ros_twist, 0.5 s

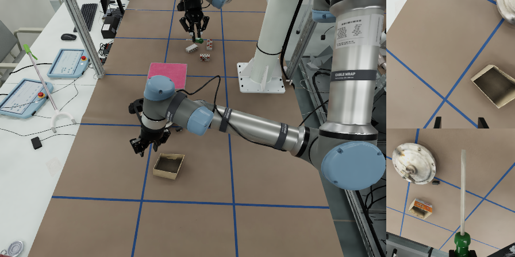R 385 198 401, -13 64 -75, -92 -37 -15, 23. L 547 703 278, 25 6 -97, -80 -55 -24, 50. Camera 371 1118 1002, 2 -58 -81, -100 -3 0

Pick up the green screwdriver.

right_twist: {linear: {x: 0.000, y: 0.000, z: 0.000}, angular: {x: 0.00, y: 0.00, z: 0.00}}
right_gripper: {position: 0.000}
left_twist: {linear: {x: -0.054, y: -0.262, z: 0.037}, angular: {x: 0.16, y: -0.42, z: -1.40}}
left_gripper: {position: 0.050}
